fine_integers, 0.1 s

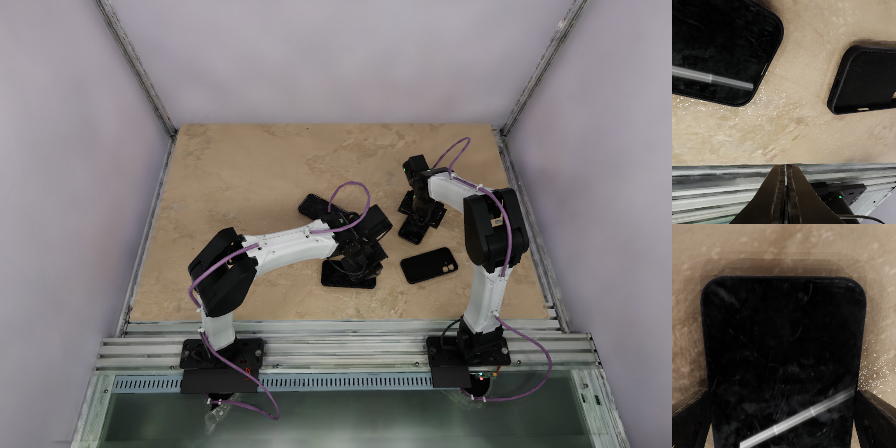R 387 -235 17, 18 -16 -97, -53 -85 4, 71. L 180 -79 99, -4 -44 -90, 44 -81 38, 0. Camera -172 34 970, 49 -1 -87, -1 -100 1
38738,-23467,1749,29048,-8303,3295,7109,17990,-7888,9879,26289,5950,-1963,0

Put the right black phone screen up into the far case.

39086,-23304,5964,29095,-8474,3551,6086,18046,-8048,9140,26237,5952,-1951,0
